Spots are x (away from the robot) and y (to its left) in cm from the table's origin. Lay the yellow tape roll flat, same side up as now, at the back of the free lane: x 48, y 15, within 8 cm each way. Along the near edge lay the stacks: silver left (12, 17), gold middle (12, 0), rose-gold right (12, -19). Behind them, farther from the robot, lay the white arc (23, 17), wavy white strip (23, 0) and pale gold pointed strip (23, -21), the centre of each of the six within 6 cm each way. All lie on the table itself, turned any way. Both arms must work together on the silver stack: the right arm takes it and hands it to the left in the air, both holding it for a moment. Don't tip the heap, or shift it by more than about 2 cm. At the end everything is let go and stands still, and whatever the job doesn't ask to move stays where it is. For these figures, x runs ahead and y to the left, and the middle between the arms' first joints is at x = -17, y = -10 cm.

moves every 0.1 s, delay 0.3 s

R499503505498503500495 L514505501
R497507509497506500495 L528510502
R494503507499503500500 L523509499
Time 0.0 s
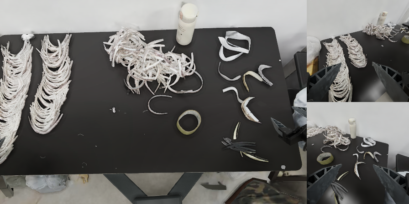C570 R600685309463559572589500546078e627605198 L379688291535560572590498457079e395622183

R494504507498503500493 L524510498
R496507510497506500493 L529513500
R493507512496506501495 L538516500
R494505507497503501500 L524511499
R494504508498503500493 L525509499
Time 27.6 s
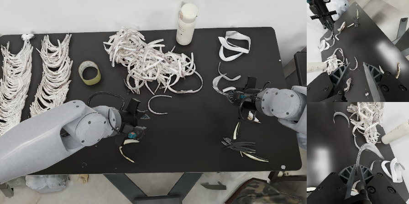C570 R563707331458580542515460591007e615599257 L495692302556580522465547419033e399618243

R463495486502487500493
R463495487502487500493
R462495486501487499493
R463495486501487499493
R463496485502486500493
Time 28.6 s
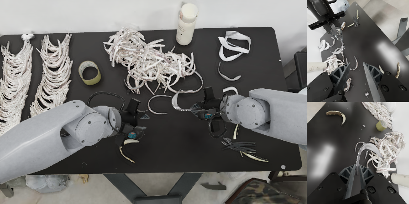C570 R530703317445579526477456587007e607596265 L495692302556580522465547419033e399618243

R477499490501492500493
R484499493500495500493
R487499495500496500493
R489499495500496500493
R489499495501496500493
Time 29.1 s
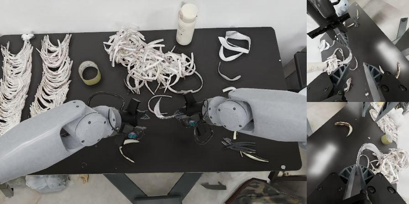C570 R517702311442580518462454580007e601595270 L495692302556580522465547419033e399618243

R490500495500496500493
R492500496500497500493
R493500498
R494500498500498500493
R493499497500497500493
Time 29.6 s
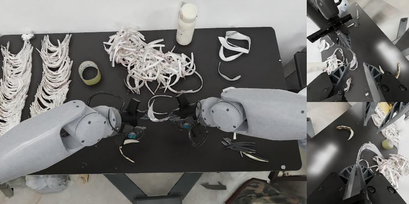C570 R513702309441579515458454578007e599595272 L495692302556580522465547419033e399618243

R494499498
R496499499
R498500500
hold
hold
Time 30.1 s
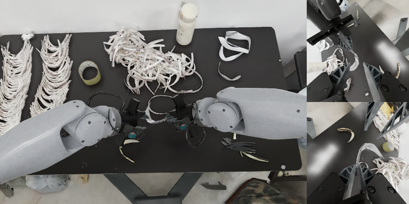C570 R510701308441580514455453576007e597595273 L495692302556580522465547419033e399618244

hold
L505508503500503498500
L509515506501504497500
L506515504
L506512501500501500500
L507511502
L508511501500502499500
L506509501
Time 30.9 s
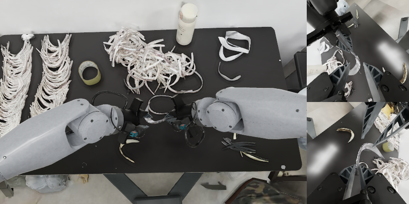C570 R510701308441580514455453576007e597595273 L497696304559578521463549421033e401620246

L503507501
L503506500
L504506500
L504506500
L503506500
